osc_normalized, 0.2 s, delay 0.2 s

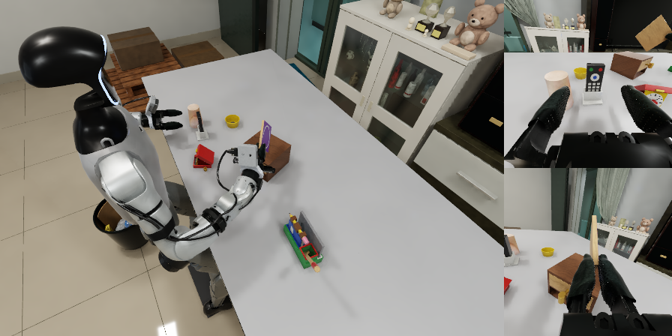R 356 -49 164, 69 72 10, 70 -70 17, 7. L 199 287 92, 96 -28 -7, -27 -96 7, 71. Camera 63 -555 719, 31 59 -74, 89 -46 0

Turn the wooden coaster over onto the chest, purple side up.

[-0.001, 0.027, -0.048, -0.266, -0.313, 0.034, 1.00, 0.008, 0.015, -0.022, -0.005, 0.000, 0.023, -0.84]
